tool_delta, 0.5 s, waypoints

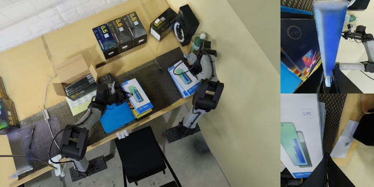R 328 1065 410, 0 100 2, 81 -1 58, 0. L -65 1045 254, 88 38 27, 32 -92 23, 13. Camera 1139, -1 97 25, 100 1 0

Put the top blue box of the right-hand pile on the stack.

R505505504499501500500 L490495497494496507496
